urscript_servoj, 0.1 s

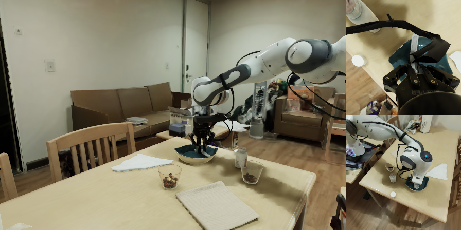R joints -31 58 21 -67 -15 114 32, 693 -204 38, -12 11 -99, 67 74 0, 20. Camera 231 750 459, 54 -81 -23, -83 -55 1
servoj([-0.5418, 1.0191, 0.3626, -1.1761, -0.2646, 1.9979, 0.5607])
rq_move(196)

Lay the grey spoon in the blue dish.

servoj([-0.5435, 1.0111, 0.3612, -1.1876, -0.2646, 2.0010, 0.5628])
rq_move(242)
